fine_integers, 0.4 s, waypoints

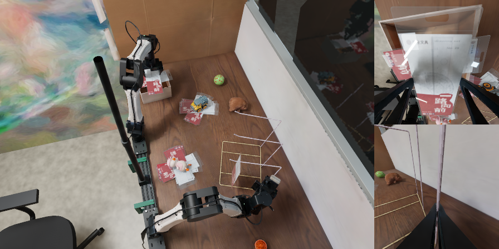R 568 -175 149, 78 61 -16, 62 -79 -1, 3. L 150 571 161, 0 2 -100, 100 -4 0, 83. Camera 101 -458 1240, 13 51 -85, 97 -24 0
56841,-17508,14858,-19996,-6749,-16930,299,15038,57099,16072,-22563,-21645,-201,8266

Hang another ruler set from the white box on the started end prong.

56837,-17503,14879,-19981,-6731,-16924,0,19556,44180,21773,-24954,-15265,-4388,7178
